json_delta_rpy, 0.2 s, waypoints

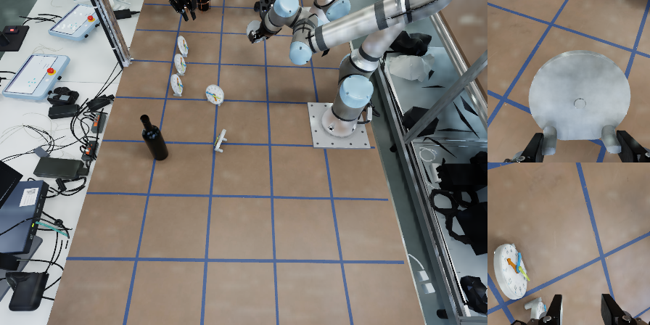R 687 -77 197, -31 22 -92, -89 28 37, 40. L 365 33 183, 24 -49 -84, -90 -43 0, 70. Camera 449 1126 1008, -3 -48 -88, -100 -2 4

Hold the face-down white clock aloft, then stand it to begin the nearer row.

{"right": {"position": {"x": -95.4, "y": 3.0, "z": 41.2}, "rotation": {"roll": 3.5, "pitch": 7.5, "yaw": -17.2}}, "left": {"rotation": {"roll": 0.0, "pitch": 0.0, "yaw": -0.1}, "grip": 0.34}}
